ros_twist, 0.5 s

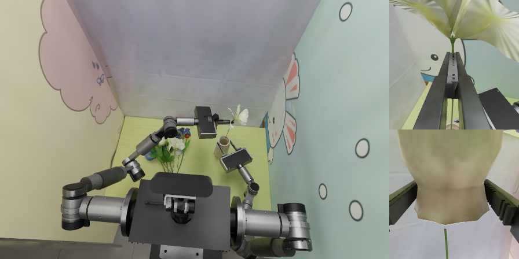R 463 -174 188, 86 49 -17, -50 87 0, 62. L 467 -179 413, 21 -95 -23, -97 -22 3, 0. Camera -89 -34 1335, 48 3 -88, 8 -100 1

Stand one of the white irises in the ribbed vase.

right_twist: {linear: {x: 0.000, y: 0.000, z: 0.000}, angular: {x: 0.00, y: 0.00, z: 0.00}}
right_gripper: {position: 0.021}
left_twist: {linear: {x: 0.004, y: -0.006, z: -0.098}, angular: {x: 0.09, y: 0.06, z: -0.01}}
left_gripper: {position: 0.000}
